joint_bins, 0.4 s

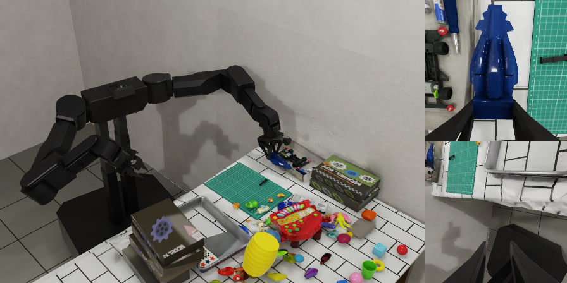R joints -69 39 50 -122 -107 -62 65, 515 -81 156, 22 64 -74, 28 -77 -58, 29. L joints 97 -63 -102 77 97 22 -73, 618 476 77, 20 2 -98, 15 -99 1, 43. Torso joints 160. Base. Camera 1784 -618 1225, -68 46 -56, 56 83 0

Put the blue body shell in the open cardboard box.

128 128 128 128 128 128 128 76 128 122 127 102 127 96 127 93 128 128 128 128
